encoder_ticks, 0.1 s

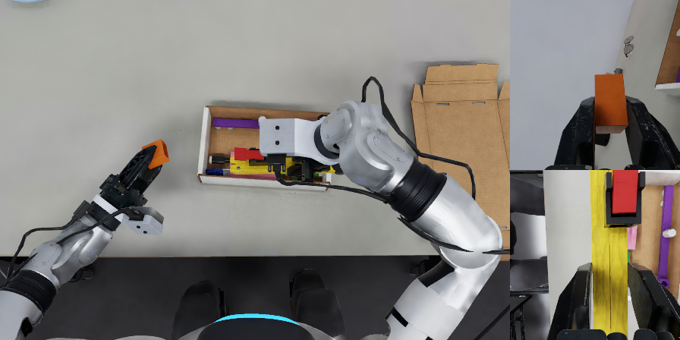R joints -103 -53 75 2 49 50 70, 291 -40 200, 0 41 -91, 100 2 1, 26. L joints -8 89 -40 -12 -1 -26 27, 310 169 160, 82 -57 2, -20 -32 -92, 19. Camera 60 6 938, 28 1 -96, 3 -100 0
877,1442,2902,2074,2608,2621,2840,26,1951,3064,1594,1915,2035,1756,2360,19

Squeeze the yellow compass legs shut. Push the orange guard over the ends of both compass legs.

876,1442,2902,2075,2607,2621,2840,0,1939,3093,1610,1922,2140,1714,2389,0
